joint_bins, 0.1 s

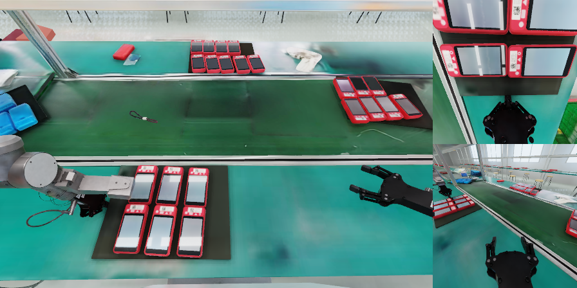R joints 5 107 -72 -104 70 -51 24, 298 -361 105, 64 66 -39, 71 -70 0, 70. L joints 70 92 -40 -124 -3 32 -56, 260 337 11, 2 -6 -100, -100 0 -2, 0. Camera 103 21 560, 56 -1 -83, -1 -100 1

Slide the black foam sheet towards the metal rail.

128 128 128 128 128 128 128 254 128 127 128 127 129 129 128 0
